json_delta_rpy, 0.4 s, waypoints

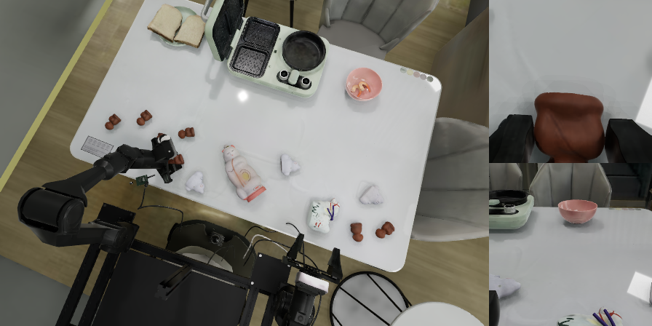R 183 -290 183, 99 -1 -11, 0 -100 4, 84. L 288 225 28, 33 -38 -86, -75 -66 1, 36. Camera 177 -74 944, 20 7 -98, 34 -94 0

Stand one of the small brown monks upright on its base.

{"left": {"position": {"x": 2.8, "y": -1.5, "z": 8.6}, "rotation": {"roll": -0.1, "pitch": -1.0, "yaw": -0.3}, "grip": 0.00}}
